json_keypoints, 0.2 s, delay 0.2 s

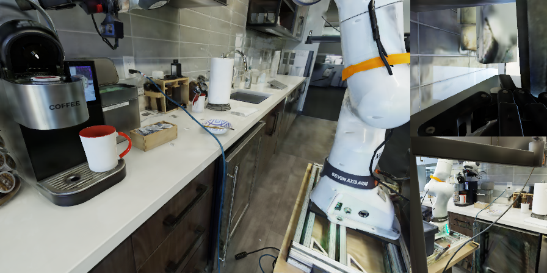R 698 434 439, 30 91 -27, -95 31 0, 0. Camera 88 642 376, 48 -78 -41, -83 -55 6
{"arm": {"points": [662.3, 324.3, 472.3, 707.9, 430.8, 439.5, 688.7, 437.1, 439.5]}}

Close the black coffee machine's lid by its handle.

{"arm": {"points": [570.9, 321.3, 444.5, 618.6, 425.4, 407.4, 599.8, 432.1, 407.4]}}
